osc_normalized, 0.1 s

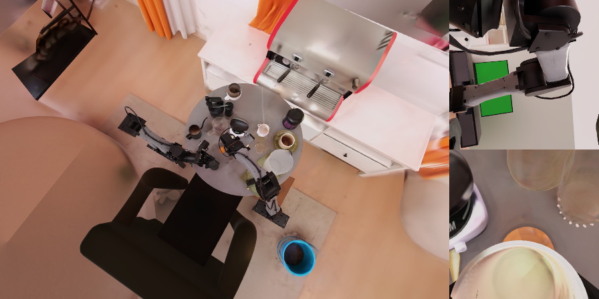R 266 -46 105, 55 -11 -82, -28 -96 -5, 61. L 64 25 278, 34 -92 18, -6 18 98, 98. Camera -78 -115 1263, 22 13 -97, 51 -86 0

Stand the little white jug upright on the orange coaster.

[0.020, -0.001, -0.027, -0.001, -0.003, -0.004, -0.13, 0.000, 0.000, 0.000, 0.000, 0.000, 0.000, -1.00]
